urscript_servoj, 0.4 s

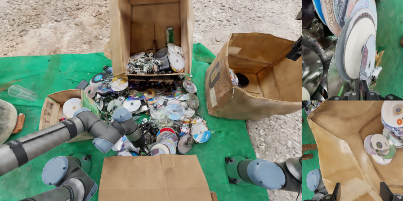R joints -96 -114 -47 -142 106 -67, 480 -586 406, -49 33 -81, 66 -46 -59, 62. L joints -126 -86 -136 -60 54 16, 76 55 82, -50 -37 -79, -58 -53 62, 8. Camera 58 28 889, 39 2 -92, 2 -100 -1
servoj([-1.6791, -1.9915, -0.8244, -2.4701, 1.8521, -1.1668]) # right
rq_move(74) # right
servoj([-2.2057, -1.5095, -2.3807, -1.0495, 0.9408, 0.2864]) # left
rq_move(232) # left

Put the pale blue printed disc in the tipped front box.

servoj([-1.6823, -2.0127, -0.7526, -2.5204, 1.8493, -1.1691]) # right
servoj([-2.2013, -1.4349, -2.3634, -1.1480, 0.8490, 0.3088]) # left
rq_move(255) # left
